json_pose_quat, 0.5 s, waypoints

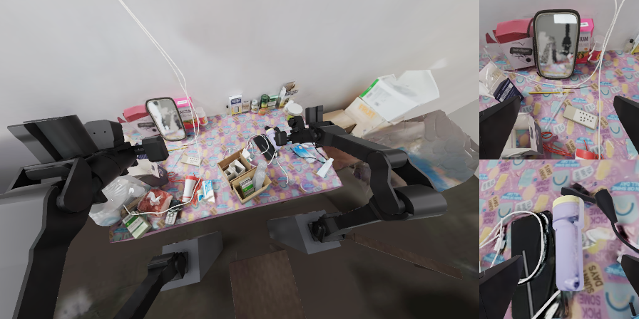R 426 -254 78, 56 30 -77, 14 -95 -26, 86. L 353 274 297, 79 -1 -61, -2 -100 -1, 86. Camera 87 28 631, 43 -8 -90, -20 -98 -1
{"right": {"position": [0.426, -0.254, 0.078], "rotation": [0.149, -0.941, -0.029, -0.304], "gripper": 0.086}, "left": {"position": [0.353, 0.274, 0.297], "rotation": [0.001, -0.897, 0.011, -0.443], "gripper": 0.086}}

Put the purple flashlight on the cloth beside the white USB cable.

{"right": {"position": [0.427, -0.253, 0.076], "rotation": [0.152, -0.940, -0.032, -0.303], "gripper": 0.084}}
